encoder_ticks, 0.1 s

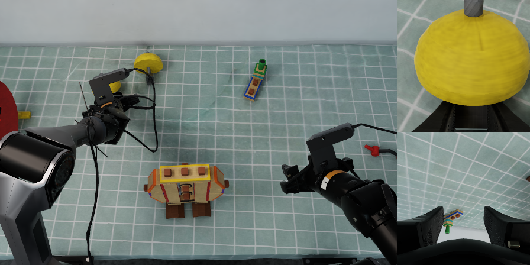R joints 21 54 -31 -2 36 3, 225 -212 152, 54 20 -82, -35 94 0, 54. L joints -21 117 -56 -79 -27 44, 454 243 19, 67 25 -70, 36 -93 0, 22. Camera -7 -3 852, 40 0 -92, 1 -100 0
2285,2661,1698,2026,2456,2080,54,1807,3379,1410,1155,1736,2549,22

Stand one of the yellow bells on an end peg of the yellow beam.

2285,2661,1698,2026,2456,2080,56,1807,3379,1410,1158,1736,2548,0
